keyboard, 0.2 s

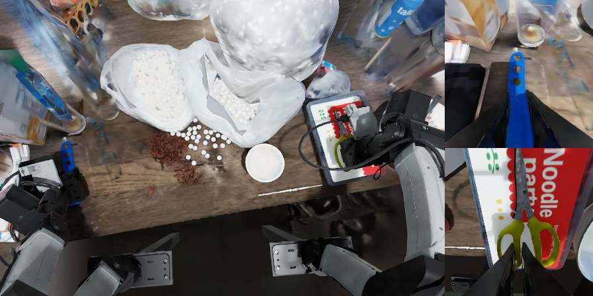R 312 682 121, -3 99 11, 97 0 23, 14. L -396 745 76, -17 72 67, 96 -2 26, 32. Camera 762, 1 98 19, 100 -1 0

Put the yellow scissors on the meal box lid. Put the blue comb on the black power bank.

R> x6 L> d1 r27 s18 x6
